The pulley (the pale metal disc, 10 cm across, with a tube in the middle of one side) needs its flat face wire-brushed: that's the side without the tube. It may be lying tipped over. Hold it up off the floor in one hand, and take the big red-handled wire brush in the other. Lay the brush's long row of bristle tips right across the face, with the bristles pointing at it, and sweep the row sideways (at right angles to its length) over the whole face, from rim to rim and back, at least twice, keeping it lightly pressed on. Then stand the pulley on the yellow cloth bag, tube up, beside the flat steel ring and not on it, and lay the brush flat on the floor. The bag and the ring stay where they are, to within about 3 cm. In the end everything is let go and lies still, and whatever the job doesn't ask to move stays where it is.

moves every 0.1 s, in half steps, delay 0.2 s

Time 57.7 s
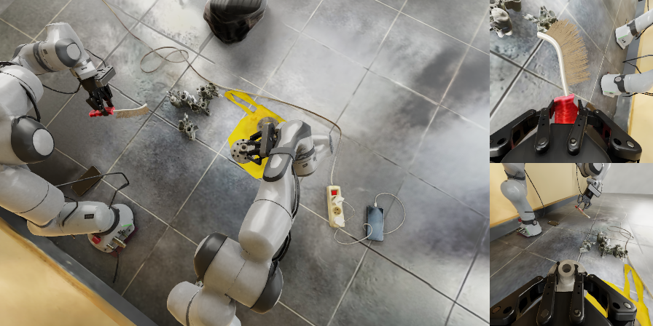C577 R497750323418555513515500599032e497661222 L347763370515583446490447416052e346656299

R534532533503512501490 L448530564509512504490
R534534533503512501490 L444532569511514503490
R538540535502514499490 L436538576514516503490
R532532530501512502490 L448532562511514503490
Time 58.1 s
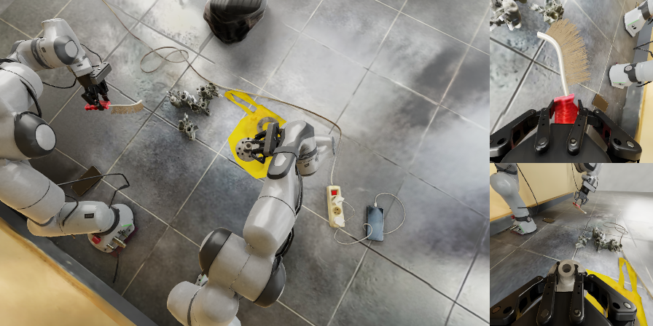C577 R501755327419556517520500598032e499664225 L339767379510587452484453413052e344659302

R532536530501512502490 L447534563511516503490
R533538531501514502490 L443536565513518502490
R537544534502516499490 L437538573514520501490
R528534527502514499490 L447534560510516501490
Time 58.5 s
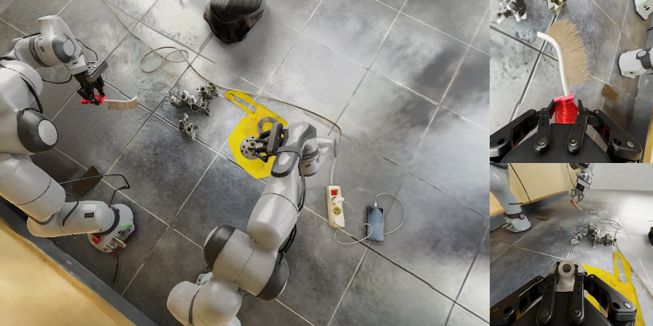C577 R506761330420557521525500597032e501667227 L331770387506591458477460411052e342662306

R527538526500514500490 L446538561510516501490
R526542524500516500490 L443542565514520501490
R530550526502518499490 L439548572516524500490
R524540520500516500490 L453540557512518500490
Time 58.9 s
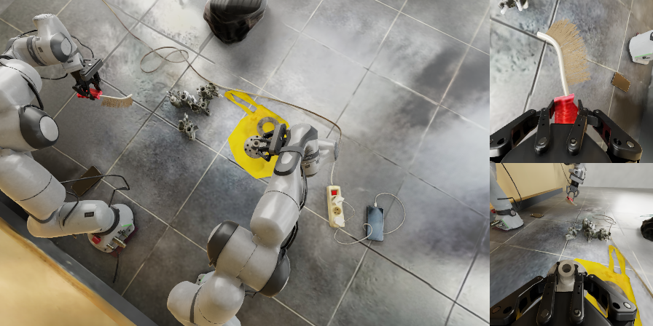C577 R510767333423558526532499595032e502669229 L323774396503594465469468411052e340665309

R519550516500514500490 L452546555512522497490
R516558514501514502490 L450552561517526497490
R513558513503514501490 L453550557516526495490
R507544508503510501490 L455558553516528492490e464534522
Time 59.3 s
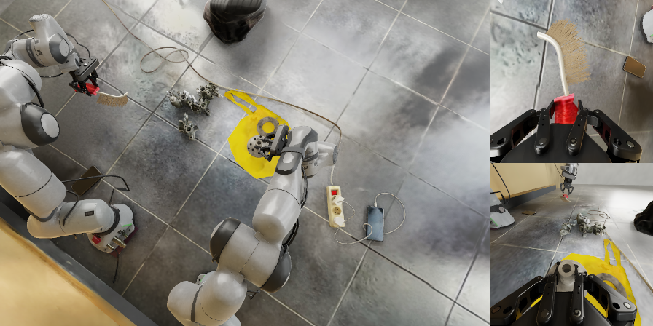C577 R513774335425559531538499592032e504672230 L316779404502596474458477412052e337668312

R502526503503506501490 L462560546518530491490
R498508501 L469560542517528490490
L478558530514522492490
R498496501 L490554518508516493490
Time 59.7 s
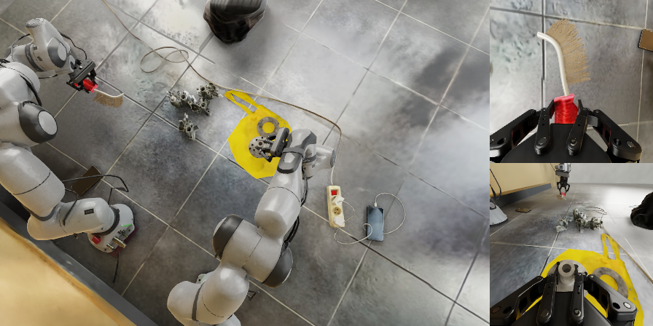C577 R514780336427559533541499591032e505674232 L309786411503599483445488418052e333672314

R497496499 L497550511506512494490
R497496499 L504544507504510495490
R496498498 L505538504504508495490
R495498496 L504536502503506493490
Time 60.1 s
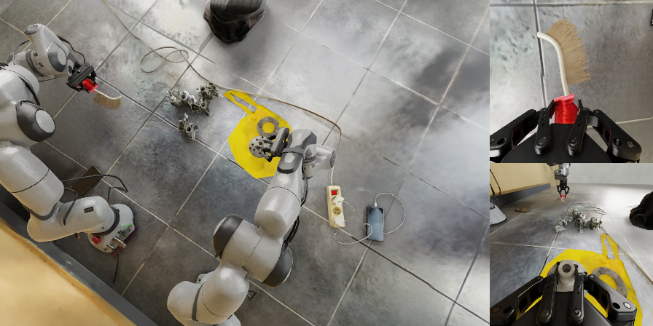C577 R515780337427559534542498591032e505675232 L307792414504599488437493422052e330674315

R495498496 L503534501501504495490
R495498496 L503534501501504495490
R495498496 L504532500501502495490
R495498496 L507526500
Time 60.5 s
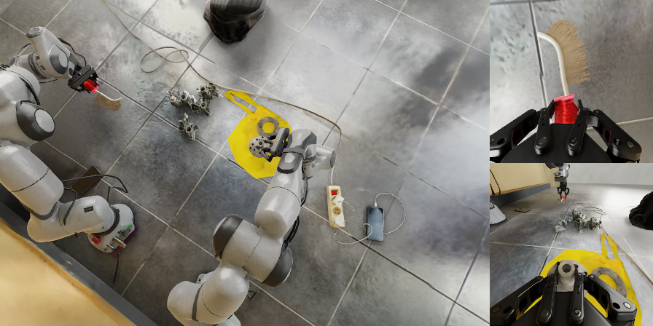C577 R515780337427559534542498591032e505675232 L306794414505599489435495424052e329675315

R495498496 L509522499
R495496496 L509518499
R498496497 L509516499
R498494497 L508516498
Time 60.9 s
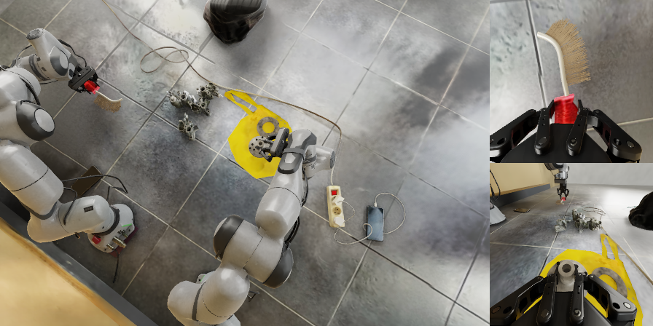C577 R514780337427558535542498591032e505675232 L306796414505599489434496425052e329676316

R499494498 L508516498
R499494498 L508516498
R499494498 L508516498
R499494498 L508516498
R499494498 L508514498
R499496498 L506512499
L504506500
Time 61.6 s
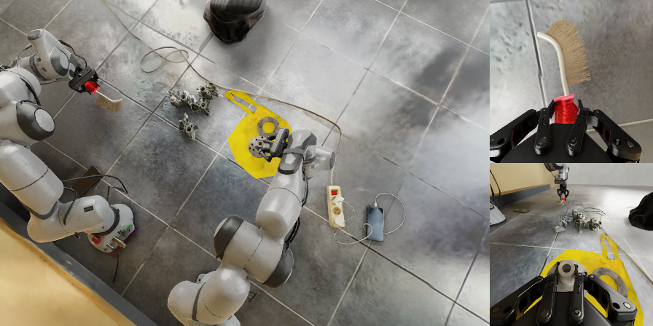C577 R514780337427558535542498591032e505674231 L307797414506599489434496425052e328677316

L504502500
L504498500
hold
hold
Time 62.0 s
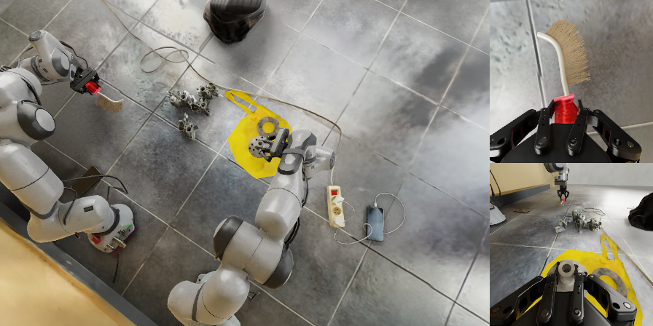C577 R514779336427558535542498591032e505674231 L307798414506599489434496425052e328677316

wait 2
R507528496 L502516499
R515556493 L500530500
R518570491502498499490 L500540500
R519580493 L500544500
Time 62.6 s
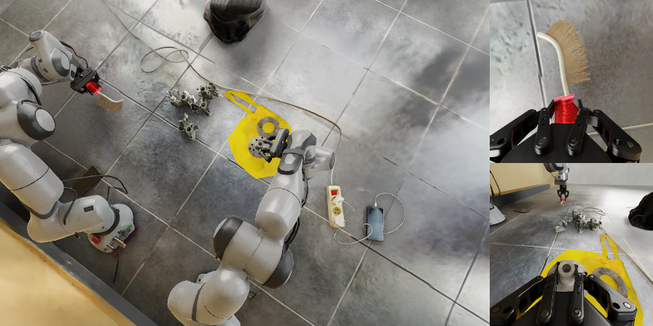C577 R514781336427559535542498591032e506675231 L307799414507599490435497424052e328678317

R517576497 L498542501
R514566503 L498534501
R511548510 L497524502
R509538515 L497518502
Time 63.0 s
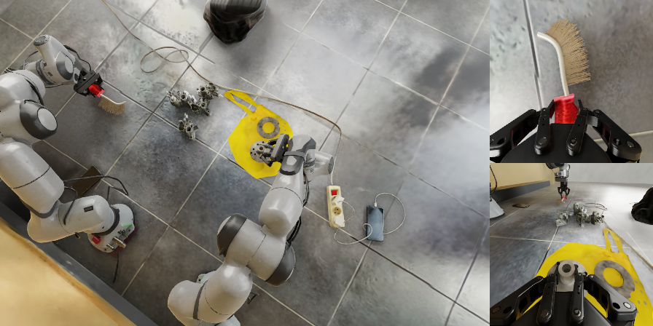C577 R516791333427559535542498591032e507678233 L308805414507599489435497424052e328680318

R510530517 L497514502
R510530517 L497514502
R509530515 L497516502
R508532514 L497516502
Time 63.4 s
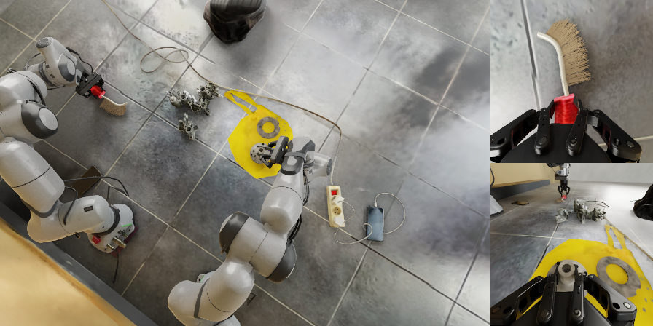C577 R516795333427559535542498591032e508680234 L308807414507599489435497424052e327681319

R508532514 L497518502
R508530514 L495516503e490516506
R508524514 L495512503e489514505
R508520514 L495508503
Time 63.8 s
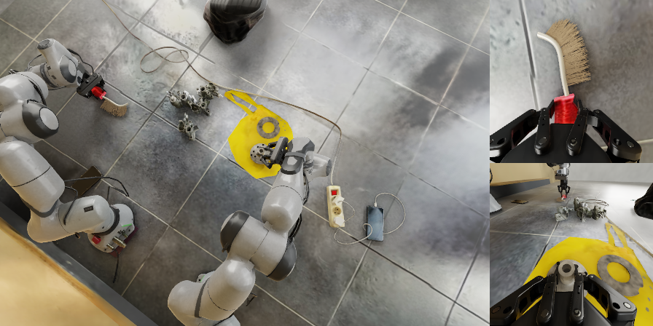C577 R516797333427559535542498591032e509681235 L308809414508599490435497424052e327682319

R508516514 L490504503
R508512514 L490502503
R508512514 L490502503
R508512514 L490502503
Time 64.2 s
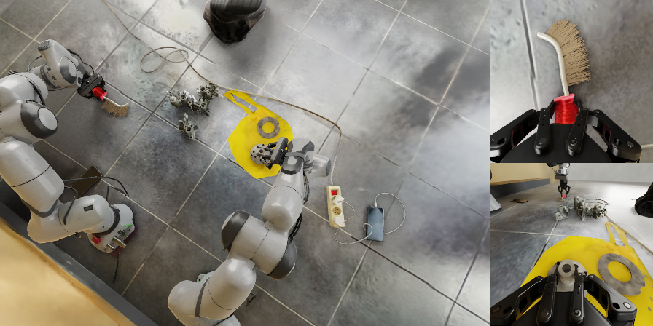C577 R516798333427559535542498591032e509682235 L308810414509599490435498424052e326682319

R506512513 L490502503
R506514513 L492502502
R506514513 L493502504
R507514512 L496502505
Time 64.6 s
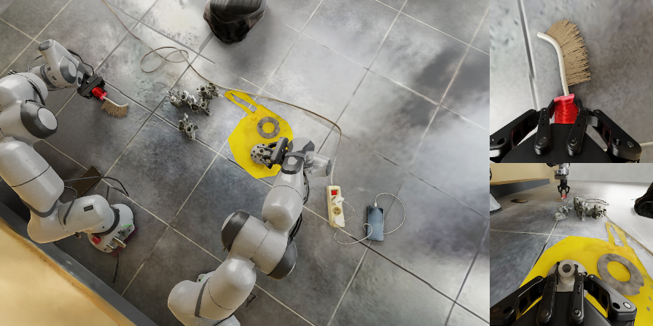C577 R516798333428559535542498591032e509682235 L308810413508599490434497425052e326682319

R507514512 L498502504
R507514512 L499502505
R506512510 L499502505
R504510507 L499502505
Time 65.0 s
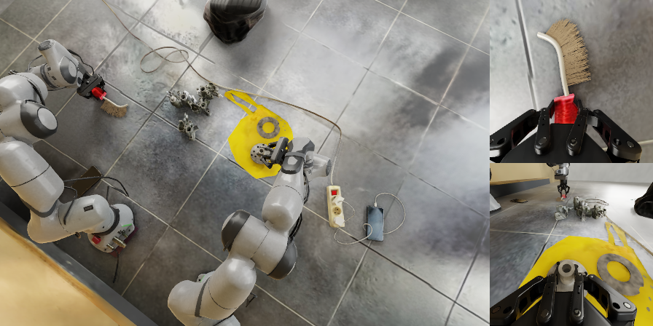C577 R517799334428559535542497591032e510683235 L307810413507599489434497425052e326682319

R502506503 L498502504
R499508498 L498502504
R497508495 L498502504
R497508495 L498502504
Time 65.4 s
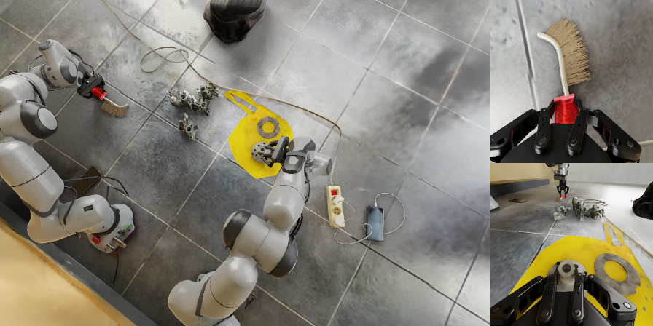C577 R518799335427559536542496591032e510684236 L307810413507599489434497425052e326683319

R496508493 L498502504
R496508493 L498502504
R496508493 L498502504
R496508493
R496508493
R496506493
